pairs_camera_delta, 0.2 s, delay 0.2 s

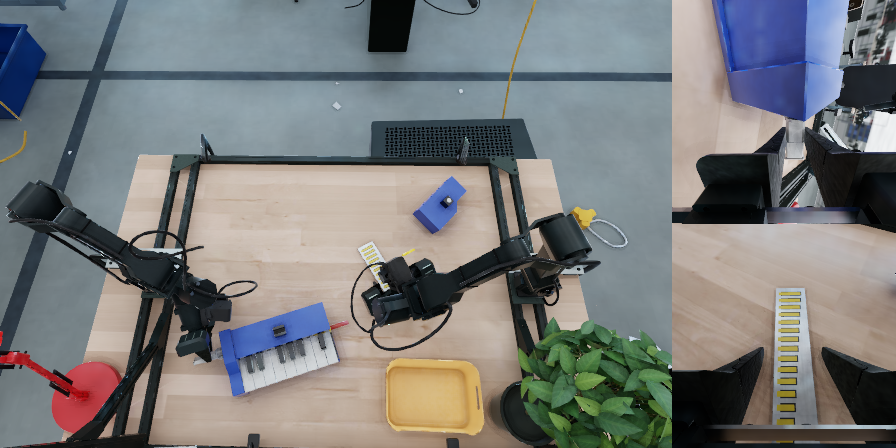R 131 138 1025, -30 -18 94, 87 -44 20, 67. L -293 299 928, 24 93 26, 18 22 -96, 20. Camera 1013, -2 -42 -91

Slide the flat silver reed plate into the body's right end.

R: position x=-2 y=+0 z=+6 rotation rx=+0.0 ry=+0.1 rz=+0.0 grip=-1 | L: position x=+0 y=+0 z=+0 rotation rx=+0.0 ry=+0.0 rz=+0.1 grip=-13
